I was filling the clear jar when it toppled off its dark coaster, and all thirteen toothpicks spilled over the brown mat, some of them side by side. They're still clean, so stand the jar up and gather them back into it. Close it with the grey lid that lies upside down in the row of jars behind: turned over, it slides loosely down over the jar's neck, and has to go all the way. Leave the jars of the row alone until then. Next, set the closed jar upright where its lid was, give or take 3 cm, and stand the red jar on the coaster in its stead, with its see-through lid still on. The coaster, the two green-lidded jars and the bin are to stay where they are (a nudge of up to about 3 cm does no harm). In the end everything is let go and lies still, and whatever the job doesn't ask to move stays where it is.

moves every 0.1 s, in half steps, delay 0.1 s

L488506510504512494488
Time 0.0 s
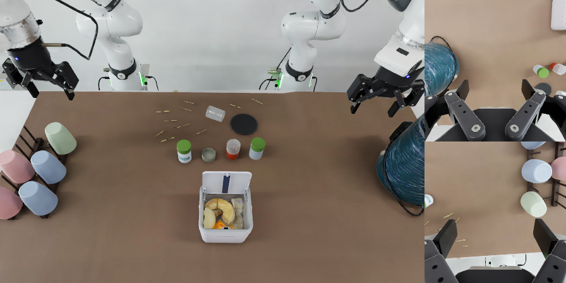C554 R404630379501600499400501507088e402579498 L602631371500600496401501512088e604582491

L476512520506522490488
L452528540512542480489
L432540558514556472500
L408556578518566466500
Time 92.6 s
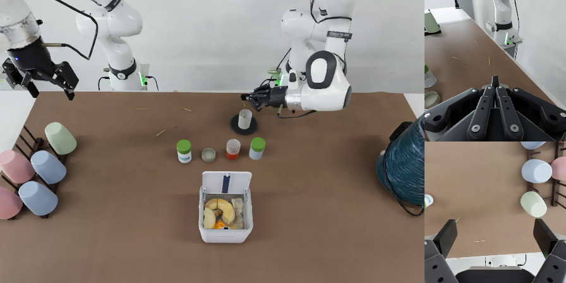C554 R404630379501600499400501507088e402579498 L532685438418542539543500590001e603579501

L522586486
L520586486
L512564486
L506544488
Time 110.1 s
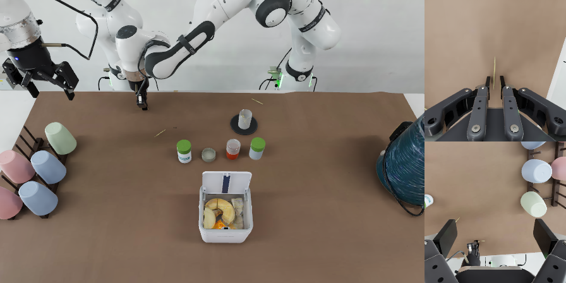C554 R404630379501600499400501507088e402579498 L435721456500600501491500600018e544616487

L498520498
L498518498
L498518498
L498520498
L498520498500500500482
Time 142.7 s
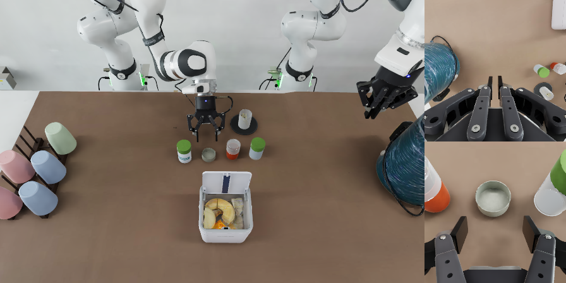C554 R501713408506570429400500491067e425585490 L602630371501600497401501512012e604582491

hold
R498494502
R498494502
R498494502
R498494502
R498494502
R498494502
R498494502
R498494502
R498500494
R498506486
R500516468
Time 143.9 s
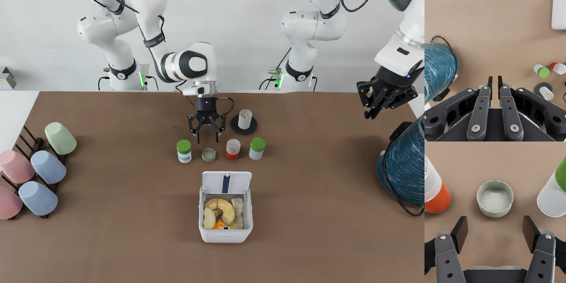C554 R501714407507570429400500491067e426586489 L602630371501600497401501512012e604582491

R502526452
R504532448
R508538450
R510540462
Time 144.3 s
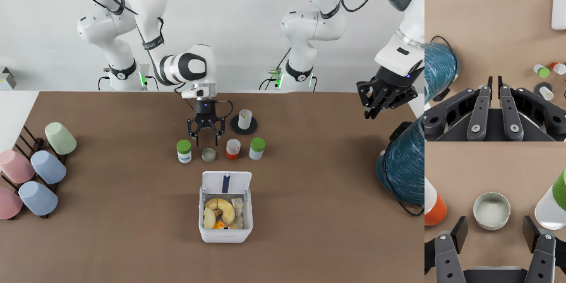C554 R500714401506569428400499491067e426587487 L602630371501600497401501512012e604582491

R512536472506500498500
R510530482506500498500
R508524488506500498500
R508522492506498498500
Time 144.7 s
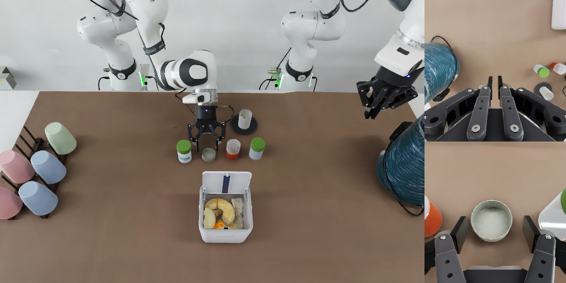C554 R501715398506569428400499492067e428588484 L602630371501600497401501512012e604582491

R506522494506498498500
R506522496506498500500
R504522496506498500500
R504520494
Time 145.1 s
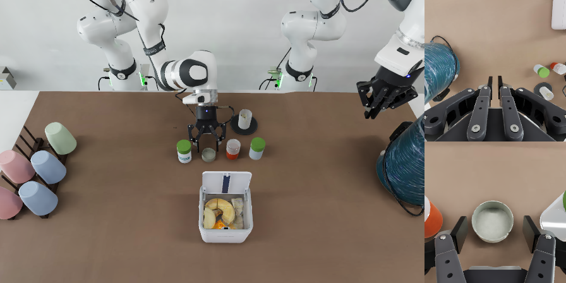C554 R501716398506569428400500491067e428589483 L602630371501600497401501512012e604582491

R504516496
R504508496
hold
hold
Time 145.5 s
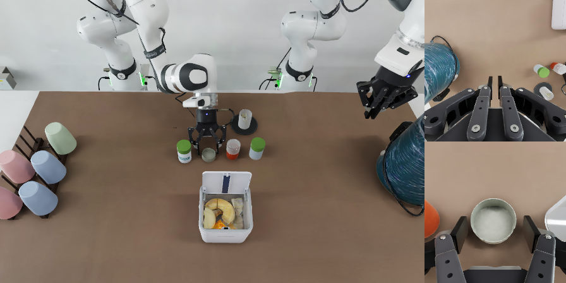C554 R502719397506571430400500491067e429590481 L602630371501600497401501512012e604582491

R500496502
R498496502
R498496504
R498496504
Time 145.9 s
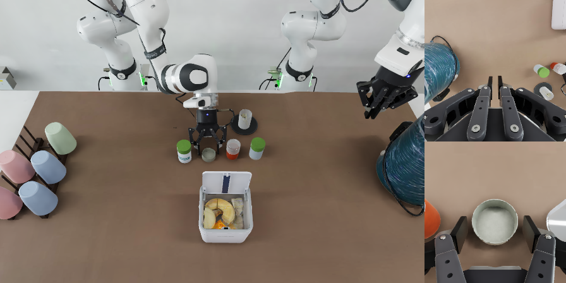C554 R502719397506571430400500491067e429590481 L602630371501600497401501512012e604582491

R498496502
R498496504
R498496502
R498496502
R498496502500500500460
R498496502500500500460
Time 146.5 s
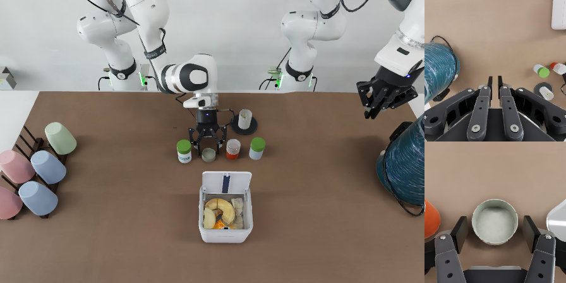C554 R502719397506571430400500490065e429590481 L602630371501600497401501512012e604582491

R498496502500500500460
R498496502500500500460
R498488506500500500460
R498482508500500500460
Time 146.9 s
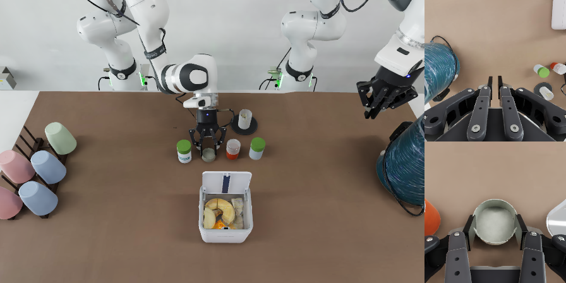C554 R502718397507571430400500490048e429590481 L602630371501600497401501512012e604582491

R496470520504492508490
R492464532508484518490
R488466542516472532490
R484470548522464544490
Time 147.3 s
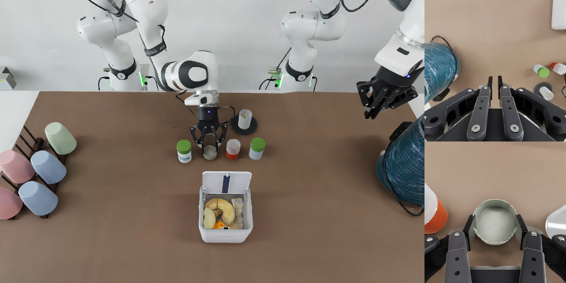C554 R503715399507573432402492481048e427588484 L602630371501600497401501512012e604582491

R482476550526458550490
R482482548526454552490
R482488548528452552490
R480490548528452556490
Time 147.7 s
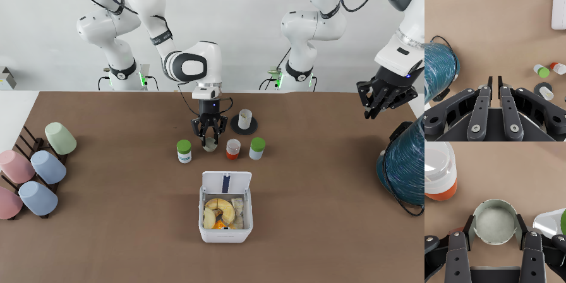C554 R503711405502582443416471455048e425586488 L602630371501600497401501512012e604582491

R478492548528450560490
R480492550528448562490
R484490546530448562490
R486490544530448562490
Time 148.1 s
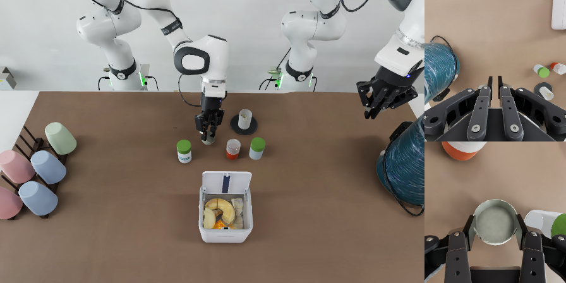C554 R500709412490588453445456429048e424585491 L602630371501600497401501512012e604582491

R490492540532446562490
R492496542532446562490
R496502542534448562490
R502510542536448564490
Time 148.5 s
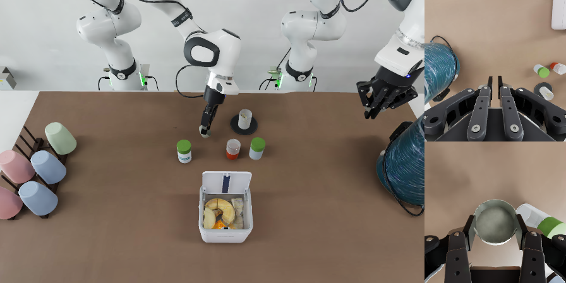C554 R497705417474587458485453413048e426585491 L602630371501600497401501512012e604582491

R506518542538448564490
R510522540540448564490
R510526538540450564490
R508526534538450564490
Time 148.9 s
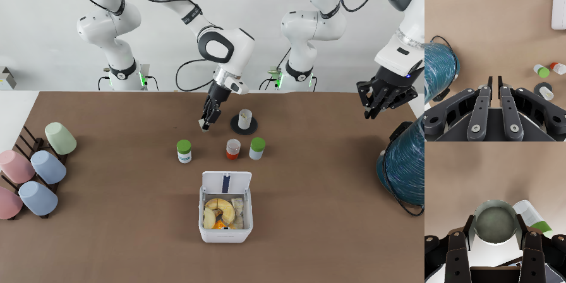C554 R497704422458581460526469409048e431588489 L602630371501600497401501512012e604582491

R508530534534452562490
R508534530530452558490
R508538522520466542490
R506540516514480528490
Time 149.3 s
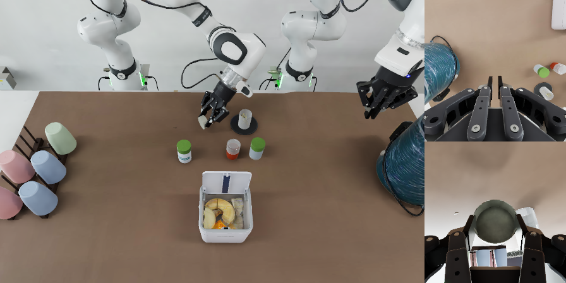C554 R497706427447575460551491415048e436591486 L602630371501600497401501512012e604582491

R504534506508490518490
R502526500504496512490
R504520498502498508490
R504520498502500508490
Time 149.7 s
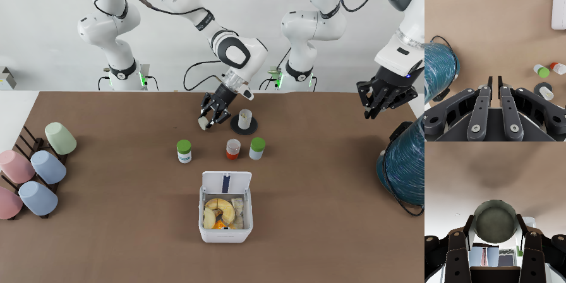C554 R497710428444572460557498418048e439594484 L602630371501600497401501512012e604582491

R504520498502500506490
R504522498502500506490
R504524498500500506490
R504526498500500506490
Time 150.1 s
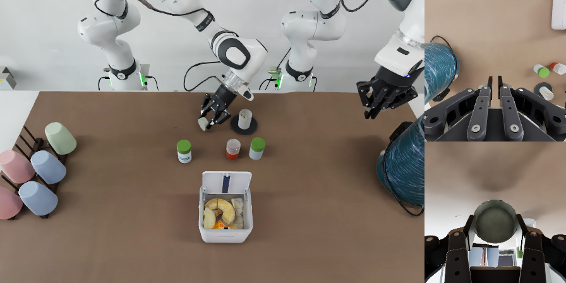C554 R497711428444572460557499418048e440594483 L602630371501600497401501512012e604582491

R506526498
R506528498
R506528498
R506528498
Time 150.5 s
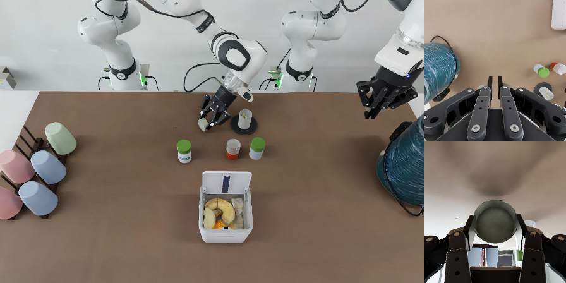C554 R496713428443572460558500418048e440595483 L602630371501600497401501512012e604582491

R506526498
R508526498
R508522498
R508522498
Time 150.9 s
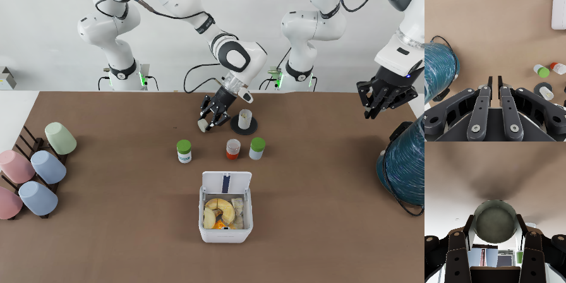C554 R496714428443572460558500419048e441595482 L602630371501600497401501512012e604582491

R508520498
R508520498
R506518498
R504512498
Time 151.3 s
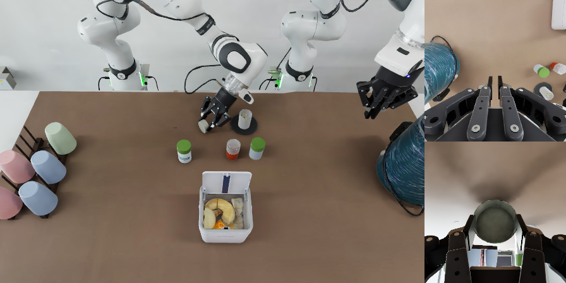C554 R497715428443572460558500419048e441596482 L602630371501600497401501512012e604582491

R502510500
R500508500
R500508500
R500508500
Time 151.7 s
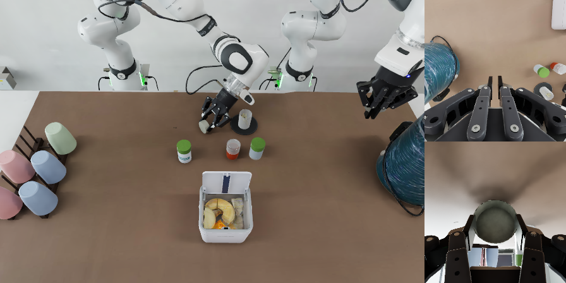C554 R497715428442571459557500418048e443597481 L602630371501600497401501512012e604582491

R500508500
R500508500
R500508500
R500508500
R500508500
R500508500
R500504500502500500540
R500500500502500500540
R500496500508500490540
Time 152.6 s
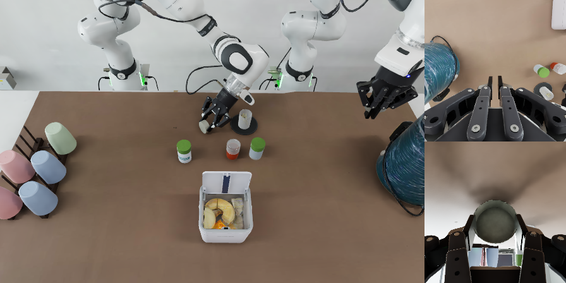C554 R497715428442571460557500418053e443597481 L602630371501600497401501512012e604582491

R500490500516500478531
R498478500530500458519
R488466508544500442507
R476454512550498432500
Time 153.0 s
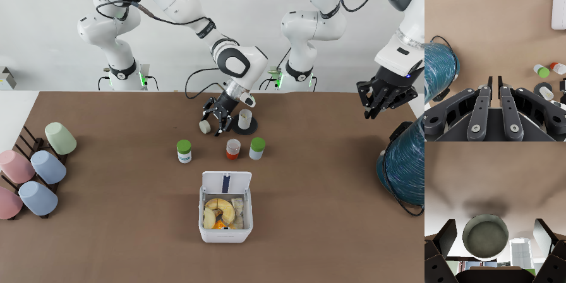C554 R502720426455584470556501417088e438595480 L602630371501600497401501512012e604582491

R466444516550498428500
R462448520546498428500
R464458524542498430500
R470468524538498434500
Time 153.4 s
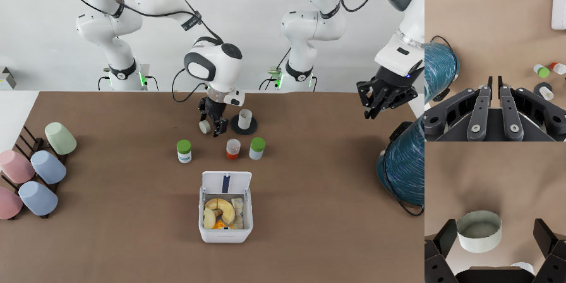C554 R501716426491600498556503417088e425587483 L602630371501600497401501512012e604582491

R474476522536498436500
R478482518536498434500
R482484514538500432500
R484488510538500430500
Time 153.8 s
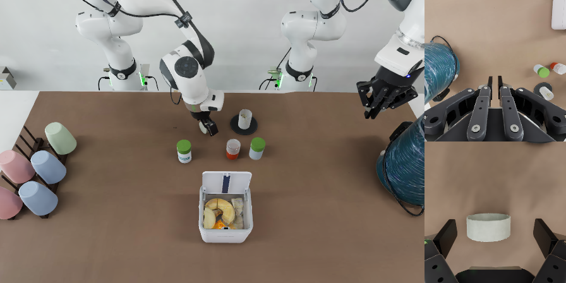C554 R499715427521596519557504418088e418585485 L602630371501600497401501512012e604582491

R488494510540500430500
R498500510534500440500
R508506508528500450500
R518498504518500466500
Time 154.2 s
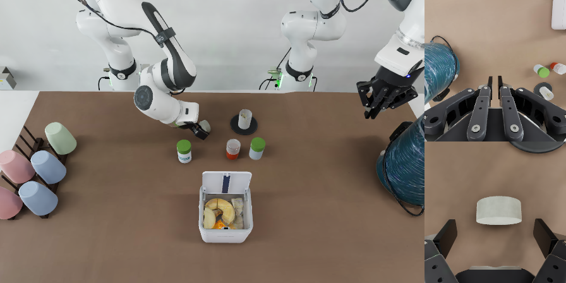C554 R495717428548579537557503418088e414587479 L602630371501600497401501512012e604582491

R524486504508500476500
R524476502502500484500
R522470504498500488500
R516468504498500490500
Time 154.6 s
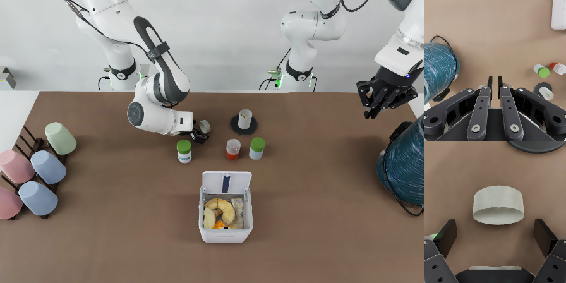C554 R496720428554573542558504418088e412590472 L602630371501600497401501512012e604582491

R512470504498502490500
R504474502498502492500
R496480502
R492486504
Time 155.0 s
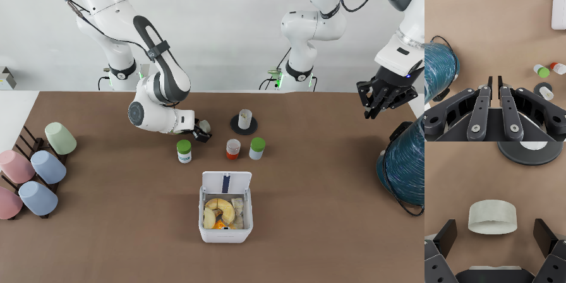C554 R499717428558570542558501418088e412590473 L602630371501600497401501512012e604582491

R492492506
R494498508
R494502510
R496504506
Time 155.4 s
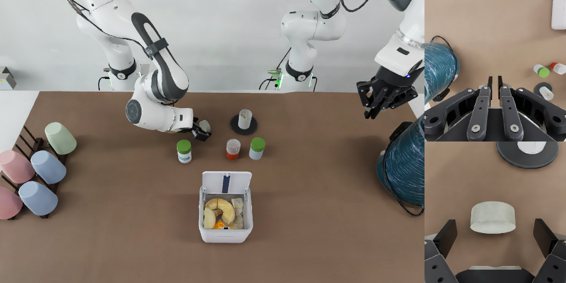C554 R498716428558570541558500418088e411589475 L602630371501600497401501512012e604582491

R498504502
hold
R502502496
R502502496
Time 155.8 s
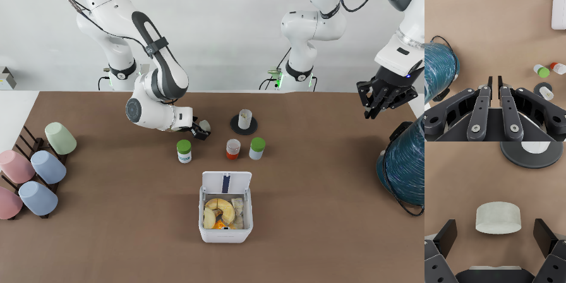C554 R497716429558571541558500418088e411588475 L602630371501600497401501512012e604582491

R502502496
R502502496
R502502496
R502502496
R502502496
R502502498
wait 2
R502502498500500500460
R502500498500500500460
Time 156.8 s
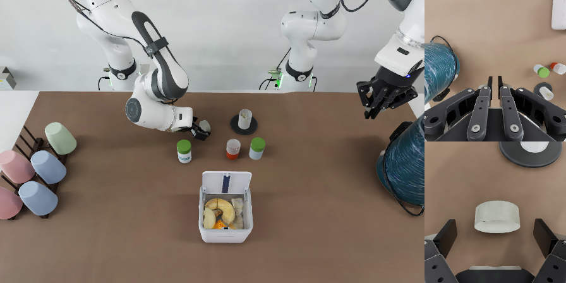C554 R497716428558571541557500418087e411588475 L602630371501600497401501512012e604582491

R502502500500500500460
R502502500500500500460
R502502500500500500460
R502500500500500500460
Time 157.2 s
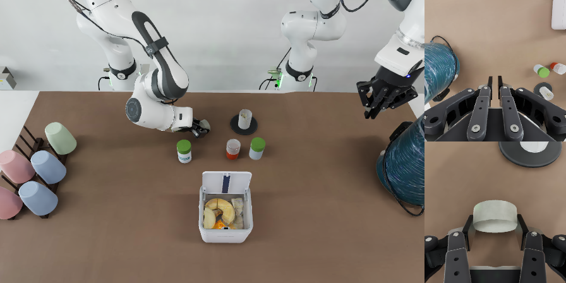C554 R497716428558571541557500418049e411588475 L602630371501600497401501512012e604582491

R502492500500500500460
R502484500500500500460
R508456502
R514426502
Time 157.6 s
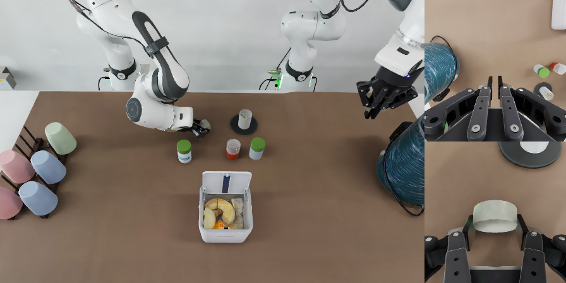C554 R498715428558571540557500418049e412588477 L602630371501600497401501512012e604582491

R532400512494500506490
R546386520488502514490
R556396528470506530490
R558412534454510546490
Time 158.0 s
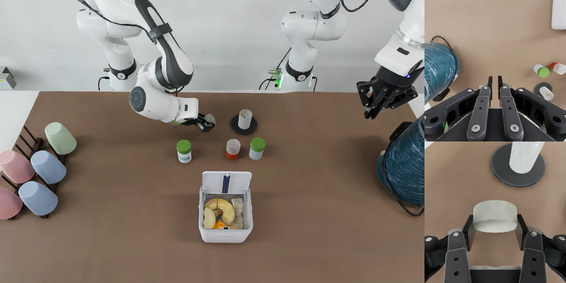C554 R504704428557573537557497418049e413585483 L602630371501600497401501512012e604582491

R550434532442512558490
R540450532436512562490
R530464524440512556490
R524474514444512550490
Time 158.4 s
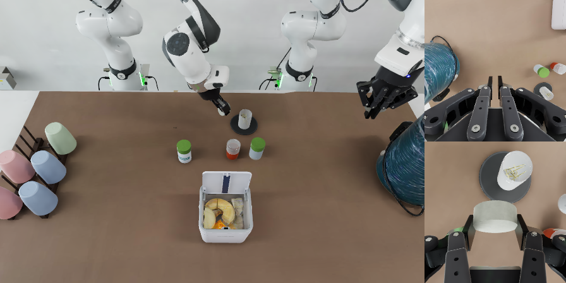C554 R517693434534594508555487418049e417580500 L602630371501600497401501512012e604582491

R518484502450510544490
R520486494454510538490
R528484490454510536490
R534486492456510538490
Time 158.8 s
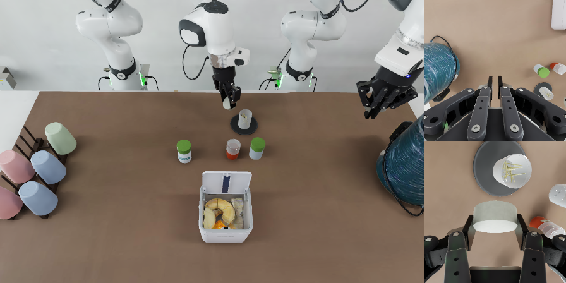C554 R521690437513597481556477420049e420580504 L602630371501600497401501512012e604582491

R544492494454512542490
R552496490450514544490
R558510486446514546490
R562522482444514546490
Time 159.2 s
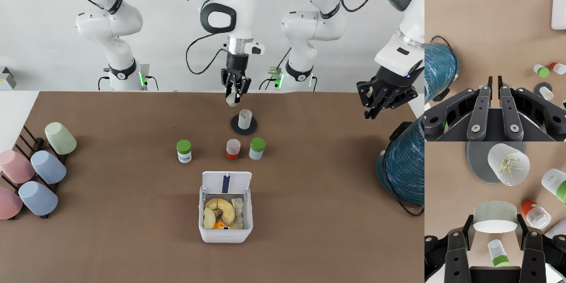C554 R525688441488589455559470425049e426584496 L602630371501600497401501512012e604582491

R554538476456512534490
R546548470468512524490
R532538462480510512490
R518518456484508504490
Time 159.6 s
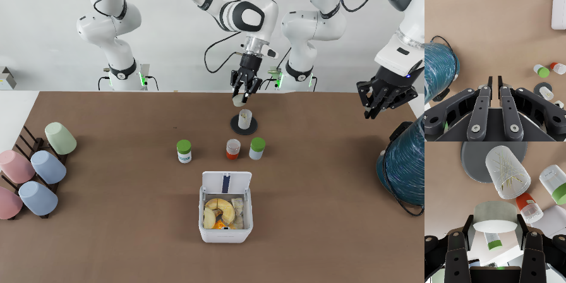C554 R531695443473577442562469428049e439592486 L602630371501600497401501512012e604582491

R512502456486506500490
R506492460486504498490
R506492466486504498490
R506496468486504498490
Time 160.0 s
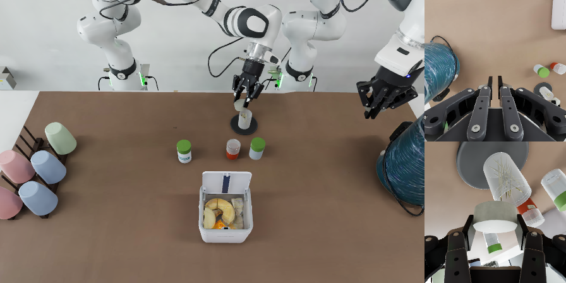C554 R532697442472577443562469428049e442595484 L602630371501600497401501512012e604582491

R506498468486504498490
R506502470488504498490
R506504470488502500490
R506506470488502498490
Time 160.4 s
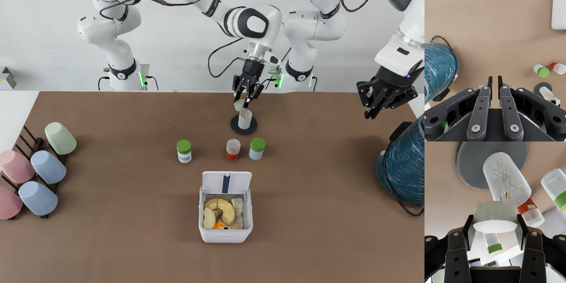C554 R532698442471577443562469428049e442596483 L602630371501600497401501512012e604582491

R506506468488502498490
R506506468488504498490
R506506470488502498490
R508504470486502498490
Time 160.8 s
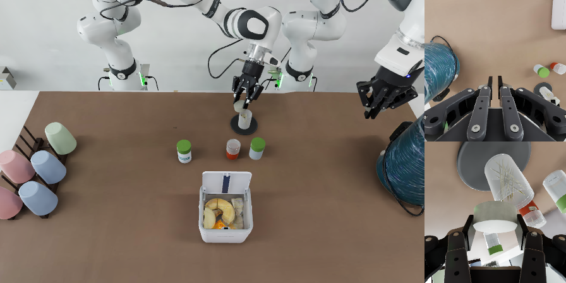C554 R531699441471577443562469428049e442596483 L602630371501600497401501512012e604582491

R508502470486502498490
R508500470488502498490
R506498470488502498490
R506496470488502498490
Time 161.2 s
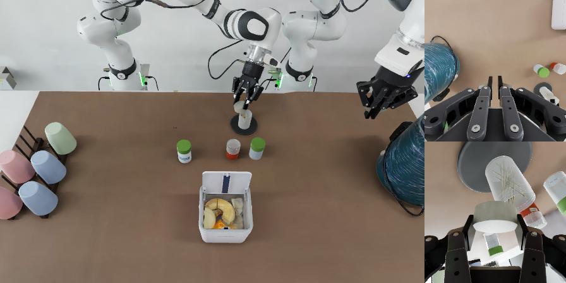C554 R532700441471576442562468428049e443597483 L602630371501600497401501512012e604582491

R506498474490502498490
R504498482494502498490
R504498490
R502498496
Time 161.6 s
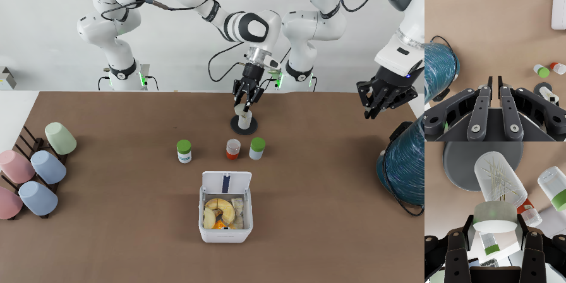C554 R532700438472574439561465429049e444597482 L602630371501600497401501512012e604582491

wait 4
R500498500
R502498500
R506498496
R510498494
R512500492
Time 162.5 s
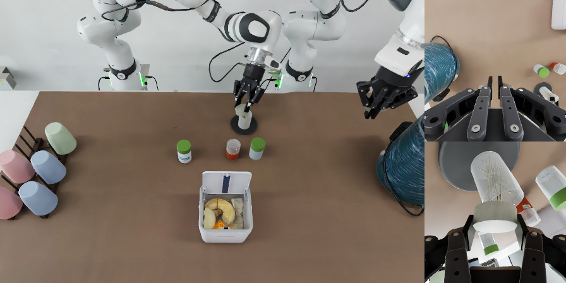C554 R533699437472574439560464429049e444598481 L602630371501600497401501512012e604582491

R514502490
R516504490
R516504490
R514504490
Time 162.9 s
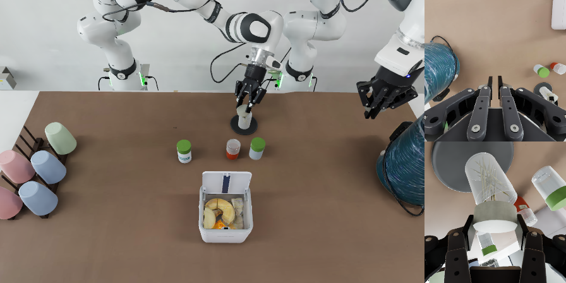C554 R534699436472574439560463429049e445599481 L602630371501600497401501512012e604582491

R512502492
R508502494
R506502494
R504502496
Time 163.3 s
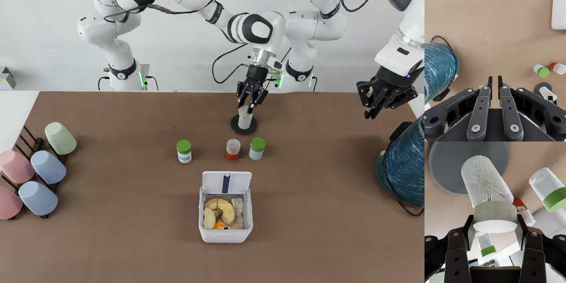C554 R535699435472574439559463428049e445600480 L602630371501600497401501512012e604582491

R504502496
R502502496
R502504496
R502504496
R500504498
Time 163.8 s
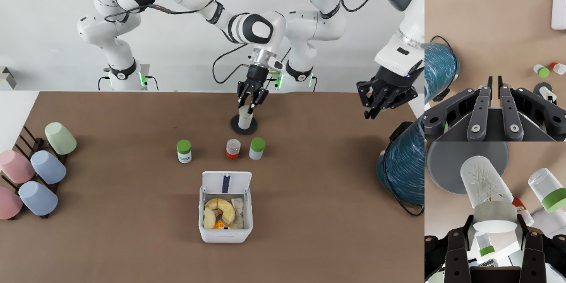C554 R536699435472574439560464429049e446600480 L602630371501600497401501512012e604582491

hold
hold
hold
hold
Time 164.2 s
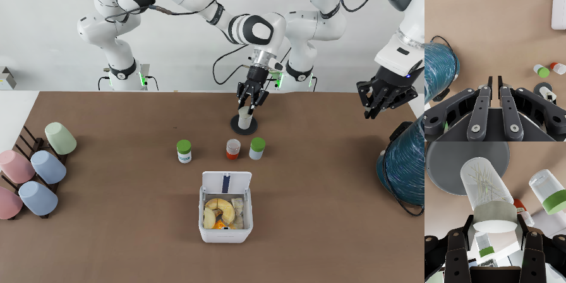C554 R536700435471574439561465429049e446600480 L602630371501600497401501512012e604582491

R502498500500498502490
R502500500500496504490
R504502498502492508490
R504504498504488510490
R502506496506484514490
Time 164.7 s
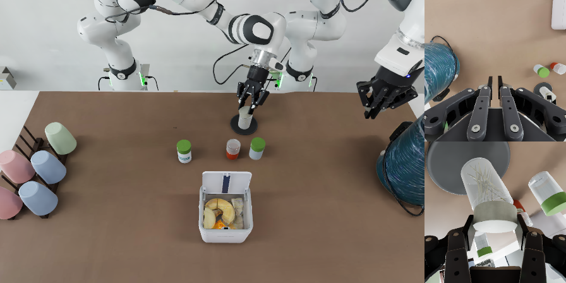C554 R536700435472574439564467430049e446600480 L602630371501600497401501512012e604582491

R502506494508482516490
R504508494508480518490
R504508494508480520490
R504508494508478520490
